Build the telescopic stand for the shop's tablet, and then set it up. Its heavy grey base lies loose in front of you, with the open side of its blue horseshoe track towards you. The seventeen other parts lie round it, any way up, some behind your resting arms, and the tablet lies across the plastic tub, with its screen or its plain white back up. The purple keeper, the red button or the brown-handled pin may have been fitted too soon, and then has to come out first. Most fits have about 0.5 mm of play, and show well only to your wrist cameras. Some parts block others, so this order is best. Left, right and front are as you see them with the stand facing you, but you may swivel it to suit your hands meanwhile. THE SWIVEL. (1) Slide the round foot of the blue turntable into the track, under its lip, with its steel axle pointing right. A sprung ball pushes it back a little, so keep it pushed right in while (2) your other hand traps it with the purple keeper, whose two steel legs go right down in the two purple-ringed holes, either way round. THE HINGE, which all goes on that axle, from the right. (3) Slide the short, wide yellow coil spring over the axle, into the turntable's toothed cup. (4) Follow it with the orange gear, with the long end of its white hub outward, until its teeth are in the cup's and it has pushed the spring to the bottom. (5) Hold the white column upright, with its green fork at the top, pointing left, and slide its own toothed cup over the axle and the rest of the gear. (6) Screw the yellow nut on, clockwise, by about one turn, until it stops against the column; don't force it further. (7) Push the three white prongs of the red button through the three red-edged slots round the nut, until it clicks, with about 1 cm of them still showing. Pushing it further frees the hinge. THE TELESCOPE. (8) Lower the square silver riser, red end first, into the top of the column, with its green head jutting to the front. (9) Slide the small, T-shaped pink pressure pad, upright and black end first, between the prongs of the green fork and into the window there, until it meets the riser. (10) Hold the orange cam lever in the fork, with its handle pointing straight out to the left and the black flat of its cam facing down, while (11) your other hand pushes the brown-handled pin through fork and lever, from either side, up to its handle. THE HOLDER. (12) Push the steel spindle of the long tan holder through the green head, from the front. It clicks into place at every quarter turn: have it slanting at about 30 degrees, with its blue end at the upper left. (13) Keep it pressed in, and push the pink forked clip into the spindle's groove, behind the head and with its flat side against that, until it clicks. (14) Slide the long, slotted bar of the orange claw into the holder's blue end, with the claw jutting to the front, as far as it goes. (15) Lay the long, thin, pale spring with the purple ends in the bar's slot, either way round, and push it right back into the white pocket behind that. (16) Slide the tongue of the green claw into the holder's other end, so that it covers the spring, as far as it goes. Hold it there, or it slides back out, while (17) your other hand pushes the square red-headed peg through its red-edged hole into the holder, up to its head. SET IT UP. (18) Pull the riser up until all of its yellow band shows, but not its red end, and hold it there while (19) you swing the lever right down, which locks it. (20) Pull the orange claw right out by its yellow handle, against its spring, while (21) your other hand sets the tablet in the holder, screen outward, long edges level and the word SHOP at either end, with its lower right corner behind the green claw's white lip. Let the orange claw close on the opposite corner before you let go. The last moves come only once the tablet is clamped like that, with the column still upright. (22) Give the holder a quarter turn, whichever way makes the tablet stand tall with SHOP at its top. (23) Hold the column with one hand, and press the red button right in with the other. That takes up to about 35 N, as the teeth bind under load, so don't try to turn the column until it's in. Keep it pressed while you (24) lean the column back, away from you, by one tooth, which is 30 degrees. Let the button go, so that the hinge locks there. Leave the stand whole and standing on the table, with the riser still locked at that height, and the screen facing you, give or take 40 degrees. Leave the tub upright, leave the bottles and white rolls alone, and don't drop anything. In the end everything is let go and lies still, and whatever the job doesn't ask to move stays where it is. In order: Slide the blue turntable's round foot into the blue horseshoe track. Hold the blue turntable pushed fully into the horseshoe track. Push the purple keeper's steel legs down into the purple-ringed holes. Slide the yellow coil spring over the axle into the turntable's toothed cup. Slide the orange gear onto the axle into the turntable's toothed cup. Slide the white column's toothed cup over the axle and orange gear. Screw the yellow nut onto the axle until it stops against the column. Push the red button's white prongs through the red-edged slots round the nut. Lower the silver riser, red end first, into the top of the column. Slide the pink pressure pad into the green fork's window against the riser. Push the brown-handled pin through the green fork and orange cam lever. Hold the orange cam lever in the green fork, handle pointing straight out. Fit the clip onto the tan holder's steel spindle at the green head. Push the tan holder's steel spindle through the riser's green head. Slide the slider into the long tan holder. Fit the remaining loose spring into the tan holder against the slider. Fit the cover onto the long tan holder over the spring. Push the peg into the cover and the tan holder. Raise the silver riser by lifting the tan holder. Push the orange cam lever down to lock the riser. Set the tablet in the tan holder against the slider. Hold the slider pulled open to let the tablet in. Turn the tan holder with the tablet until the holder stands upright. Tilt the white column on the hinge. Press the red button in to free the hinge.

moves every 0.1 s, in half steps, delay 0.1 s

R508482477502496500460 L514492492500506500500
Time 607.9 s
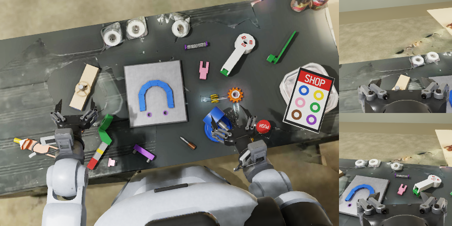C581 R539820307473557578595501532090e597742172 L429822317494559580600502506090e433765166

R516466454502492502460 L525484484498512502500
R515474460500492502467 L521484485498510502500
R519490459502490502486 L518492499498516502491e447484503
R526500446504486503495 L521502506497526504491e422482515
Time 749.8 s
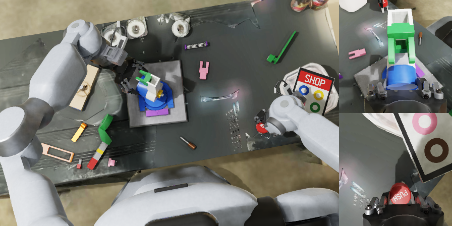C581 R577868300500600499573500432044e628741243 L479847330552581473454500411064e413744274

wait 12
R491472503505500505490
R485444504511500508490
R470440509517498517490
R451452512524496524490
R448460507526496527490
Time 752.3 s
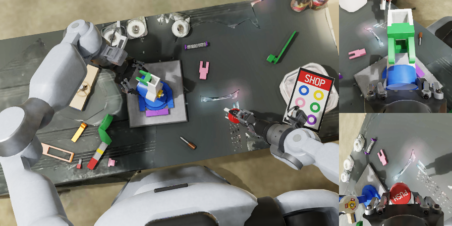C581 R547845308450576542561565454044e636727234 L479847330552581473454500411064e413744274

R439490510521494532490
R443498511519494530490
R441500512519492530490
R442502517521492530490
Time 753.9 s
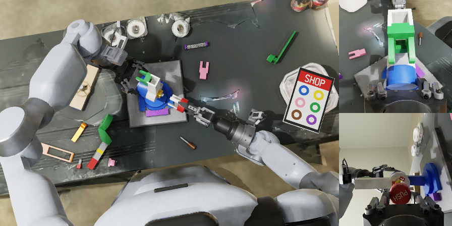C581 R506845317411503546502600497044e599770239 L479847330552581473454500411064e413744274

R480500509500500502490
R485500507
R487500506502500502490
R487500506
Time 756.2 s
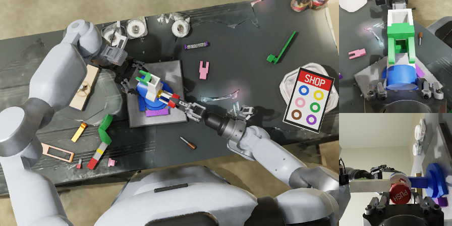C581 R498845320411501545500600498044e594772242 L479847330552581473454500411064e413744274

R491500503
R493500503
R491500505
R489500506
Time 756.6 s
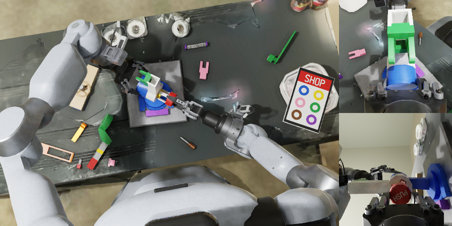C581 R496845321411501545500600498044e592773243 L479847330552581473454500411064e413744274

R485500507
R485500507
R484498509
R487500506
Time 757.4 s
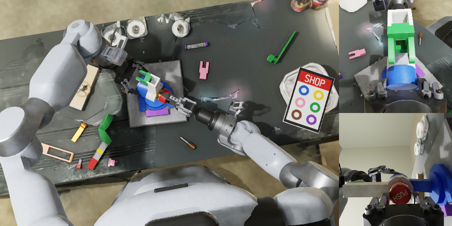C581 R491845324411501545500600498044e589774245 L479847330552581473454500411064e413744274

hold
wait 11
R500498500500500500514
R500498500500500500509
R514500492500500500507
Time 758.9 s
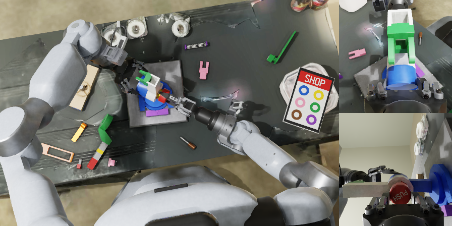C581 R491845324411501545500600497048e589774245 L479847330552581473454500411064e413744274

R531500485
R542502481
R544502479
R527500486 L500500500500490500490e483492495
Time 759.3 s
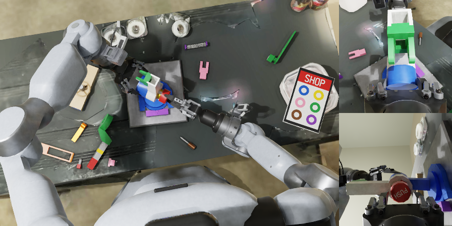C581 R495845322411501545499600498052e591773244 L479847330552581473454500411064e412743273

R513500494 L498500498500478500490e465494480
R506498499 L497500495500472500490
R506500501 L497498493500470500490
R506500499 L497498491500468500490
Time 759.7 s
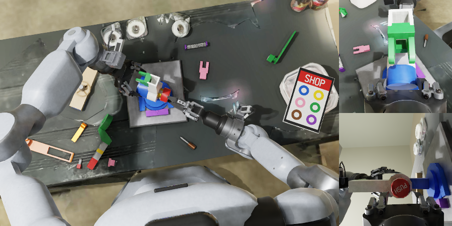C581 R497845321411501545499600498052e593773243 L479847329555582482470499404064e405743268

R506500499 L497498491500468498490
R506500501 L499498492500468498490
R506500501 L499498492500468500490
R506500499 L499498492502468500490
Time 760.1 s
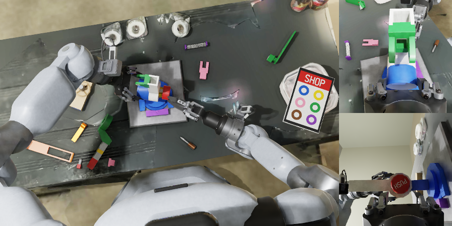C581 R497845321411501545499600497052e593773243 L478847327557582495493499400065e397744259

R506500499 L501498492502470498490
R506500499 L502498490500470498490
R506500501 L502498490500468500490
R506500501 L502498490500468500490
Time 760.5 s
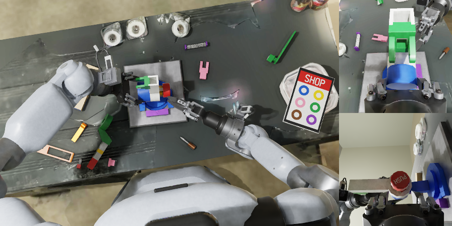C581 R497845321411501545499600497052e593773243 L478847325557582507513499401065e393746250

R506500499 L503498492502470500490
R506500499 L503498492502472498490e494522450
R506500499 L503498492500472498490e498522453
R506500501 L503498496500484498514
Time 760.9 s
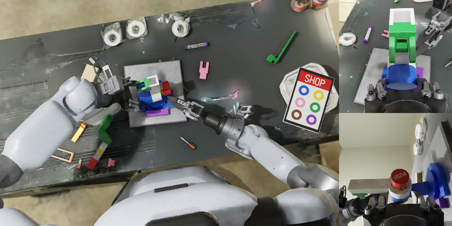C581 R497845321411501545499600497052e593773243 L478847323554582520537499407065e390749242

R506500501 L502498500500496500513
R506500501 L500498502500500500512
R506500499 L505500495
R506500499 L505502493
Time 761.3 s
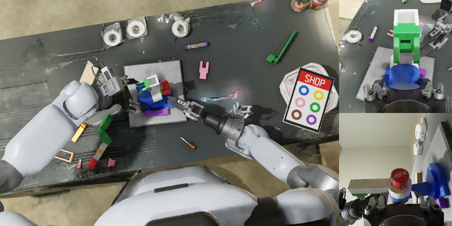C581 R497845321411500545499600498052e593773243 L478847325553582522539500408077e390749239

R504500501 L505502493
L505502493
L492480486
L477458480
L471448481
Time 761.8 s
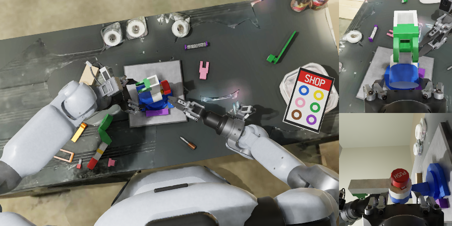C581 R497845321411501545499600498052e593772243 L475843324553582522539500408077e388747237

L477448480500500500500
L475468465502494502461
L472486451504490503461
L473512431503486505472
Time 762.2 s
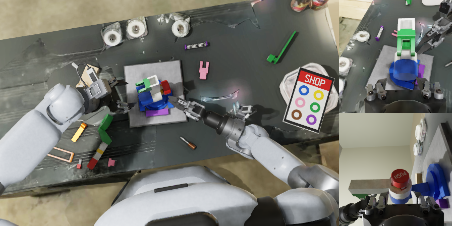C581 R498845321411501545499600498052e593772243 L468836321550582527543503410057e382742232

L474522427505484507491
L483522432501486504500
L483524432501486504500
L479526435505482507500
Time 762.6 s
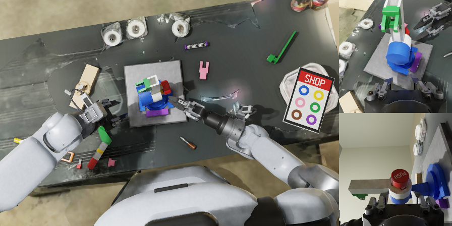C581 R498845321411501545499600498052e593772243 L461839311542583536553510416039e378739219

L479532421503482507500
L493520444500490502500e493486472
L491520448502490502500e492486476
L481524444505484505500
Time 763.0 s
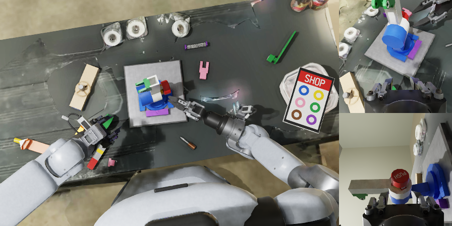C581 R498845321411501545499600498052e593772243 L455844301533583545562517423039e376737210

L480538417503482507500
L494524442500490502500
L493524444500490502500
L481526446505484505500
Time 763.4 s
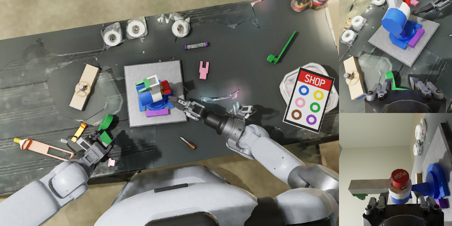C581 R498845321411501545499600498052e593772243 L449848292522582553570524433039e376736203

L479540423503480507500
L491528444500488502500
L494528450498490502500
L487526459504488503500
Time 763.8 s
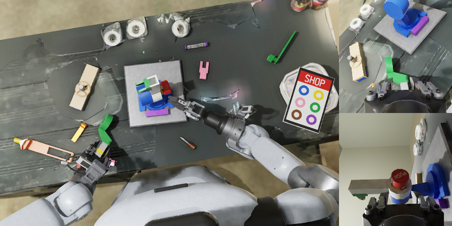C581 R498845321411501545499600498052e593772243 L444853283512581558576530442039e378737198

L488530449502488502500
L492526454500492502500
L498520467498494502500
L502522478498496500500
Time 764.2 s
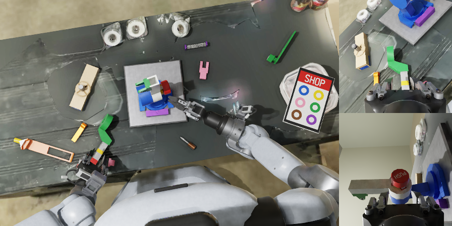C581 R498845321411501545499600498052e593772243 L441856278506580560578533448039e379738195

L504522487498496500500
L502522488
L504520489500498500500
L502520490
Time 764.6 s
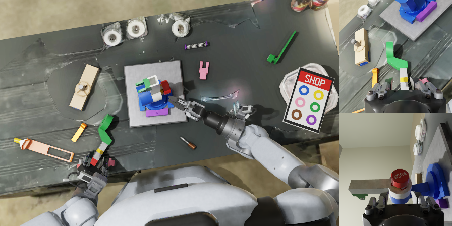C581 R498845321411501545499600498052e593772243 L440860277504579561580535450039e381741195

L504522487498498500500
L504518489
L506512489
L506508489
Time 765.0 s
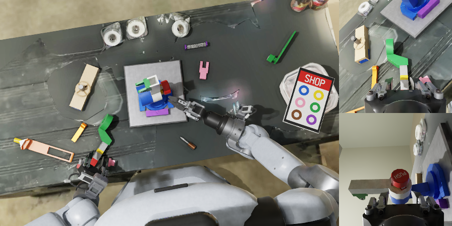C581 R498845321411501545499600498052e593772243 L439862277502579561580536452039e382742194

L510504490
L510504490
L510504490
L510504490
L510504490
L510504490
L507504493
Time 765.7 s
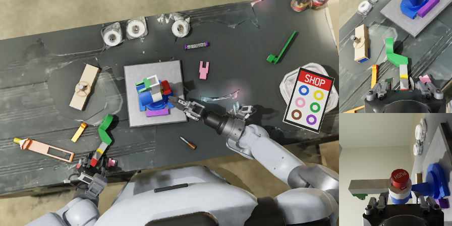C581 R498845321411501545499600498052e593772243 L439863276502579561580535451039e382742194

L505502497
hold
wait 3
L504514513
L506526523
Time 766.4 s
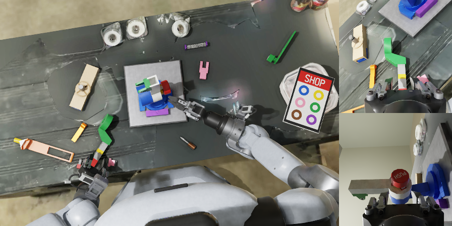C581 R498845321411501545499600498052e593772243 L441864276503580560580534451039e383744195

L503526529
L498522522
L497518518
L495516515
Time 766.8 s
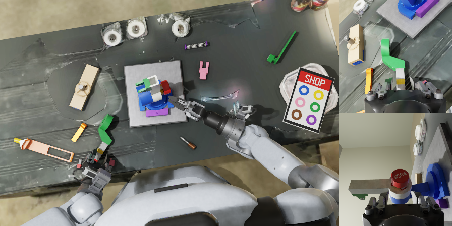C581 R498845321411501545499600498052e593772243 L442868280503580560580534451039e385747196

L496510511
L496510510
L498512510
L498512510
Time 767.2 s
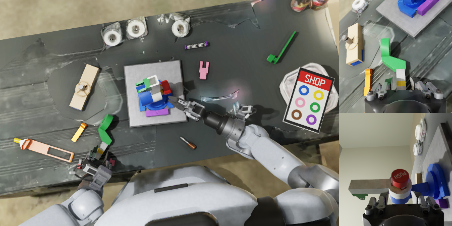C581 R498845321411501545499600498052e593772243 L442871282503580560580534451039e387749197

L498512510
L497508508
L497502506502498500462
L497500504502498500462
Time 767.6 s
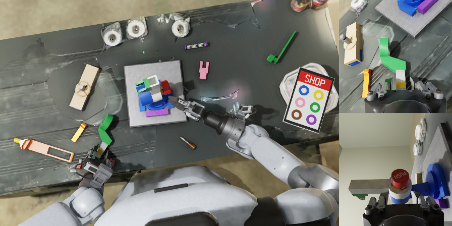C581 R498845321411501545499600498052e593772243 L442872283503580560580534451033e388751198

L498500502500500500474
L498500500500500500482
L498500500500500500482
L498500502500500500482
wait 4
R516484487499496494480 L496472501
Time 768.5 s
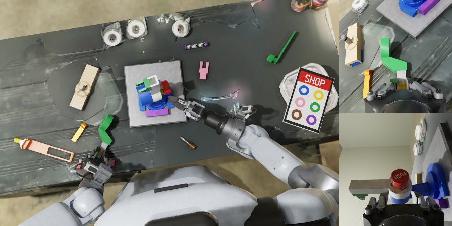C581 R498845321411501545499600498052e595771243 L442872284503579561580534452020e387750198

R533466473498494489480 L496442501504502501490
R521426471495492481486 L490412509518506503490
R491396470494488477500 L488400510528510503490
R470364473495486479500 L491398507532512501490
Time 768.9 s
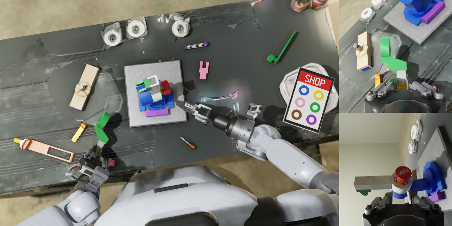C581 R503838316410514541513599493033e609763238 L439860285503574567579539452020e383744196

R466364474494486477500 L497398506532512501490
R458368475494484477500 L505400507533512499490
R451368479496484475500 L506400511535512498490
R438376481496484475500 L507408515535510498490e491472484
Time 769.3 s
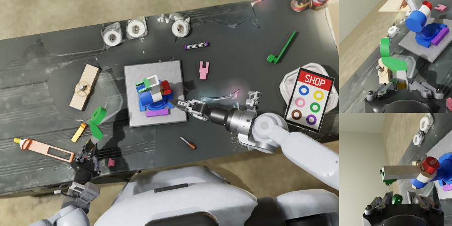C581 R497813311412537530536593489033e624747240 L439837287511553584574552457020e377733193

R429378488496484477500 L507414519535510498490e494482485
R420390492496484475500 L504422527535508496490
R413396497496486475500 L499430530535508498490
R415410500497488481500 L497448528531506499490
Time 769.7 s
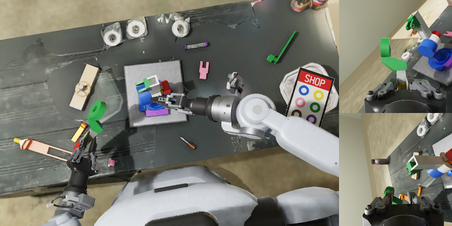C581 R483793310420557519555582488033e622747250 L440821291518531593572560466020e376731191

R427432500498488486500 L495462528527504498490
R437446503496490485500 L495466528525502498490
R455462502498494489500 L495476519516500499490
R453464504500494490500 L498478522518502499490
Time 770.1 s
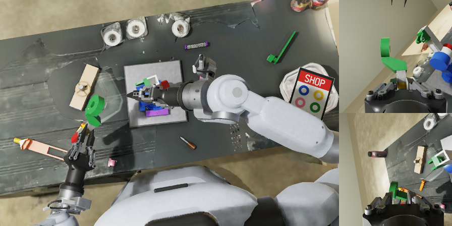C581 R470781310425565512564576490033e607755266 L440815295521516596572564474020e378734192

R451470500496494485500 L499474528523504498490
R445460503498492487500 L495478530523502498490
R465476504499494492500 L492484521514500498490
R469496505499498494500 L497488520514502498490
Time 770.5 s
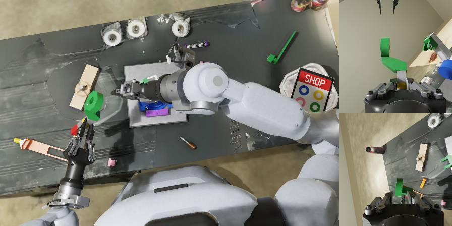C581 R463776310430571508571570491033e596757277 L441812299523504597573565480020e380738192

R471510501497498493500 L498484524518502499490
R469508501 L496486524518500499490
R477508502499498496500 L497488520514500498490
R484508501 L497492516510502500490
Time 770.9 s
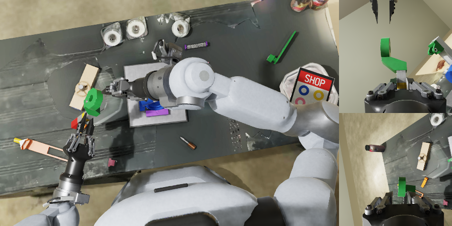C581 R457777310432573506573568491033e589758282 L441810303525494597573566485020e382742194

R489502502 L497490516510502500490
R496502501e502488513 L497490518513500498490
Re506486513 L499490520513500498490
L499492518513502498490
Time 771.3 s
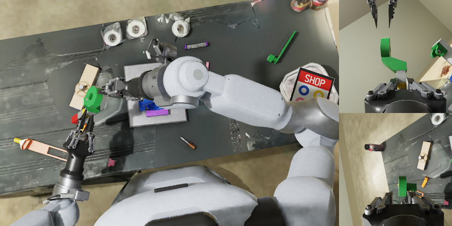C581 R456777310433574506574567492033e587757284 L441809305527486595574567489020e385746195

L498492514510502500490
L496494510
L497494506
L497494504
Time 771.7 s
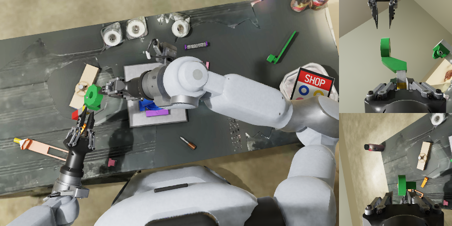C581 R456778310433574506574567492033e588756285 L441809307528483594574567491020e386748197

L497494504
L497492504
L497492504
L500494502
L500494502
L500494502
L500496502
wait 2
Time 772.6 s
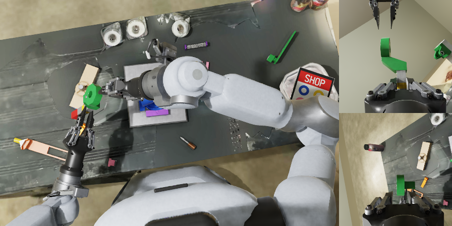C581 R456778310433574506574567492033e587756285 L441808307527482594574567491020e386748197

hold
R489516506
R478530510
R476532510
R479526505
R483522503
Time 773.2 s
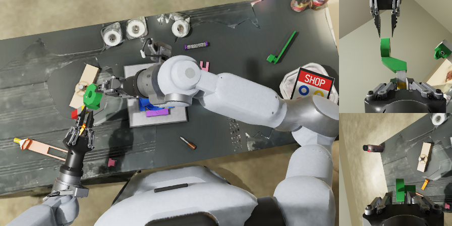C581 R452783313433574506574567491033e585758285 L441808307527482594574567492020e386748197

R486518500
R490512498
R490510498
R488510498
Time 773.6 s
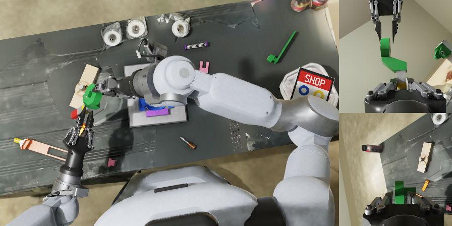C581 R450785313433574506574567491033e583758285 L441808307527482594574567492020e386748197

R488512498
R486512498
R490508498
R494504497500500500467
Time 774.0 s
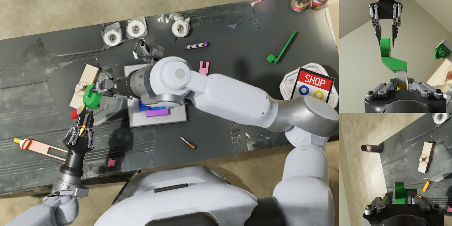C581 R448787314433574506574567491033e582759285 L441808307527482594574567492020e386748197

R498500498500500500467
R496500497500500500478
R499500496500500500481
R499500496500500500481
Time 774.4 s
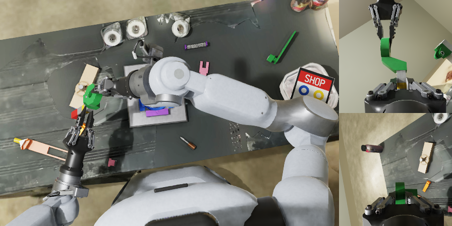C581 R448788314433574506574567491020e581759285 L441808307528482594574567492020e386748197

R498500498500500500481
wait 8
L502500500500500500514
L502500500500500500509
L500500500500500500507
hold
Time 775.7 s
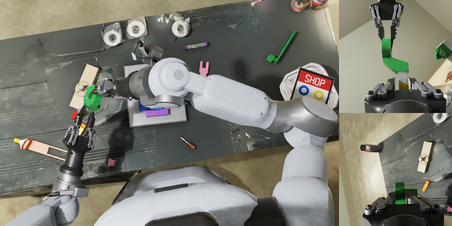C581 R448788313434575506574566491020e581760284 L441808307527481594574567492028e386748197

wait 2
L498504486
L496506477
L495510473
L497510483
